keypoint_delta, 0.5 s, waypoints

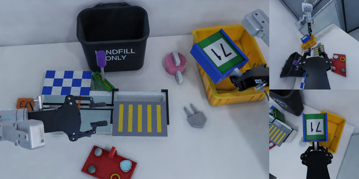R 253 603 391, -30 81 49, 84 -2 54, 10. L -73 535 259, 97 14 19, 8 58 -81, 31. Camera 744, 0 86 51, 100 0 0

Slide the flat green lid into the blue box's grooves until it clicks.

R528552574549505521538506498 L501505518502493477500520500
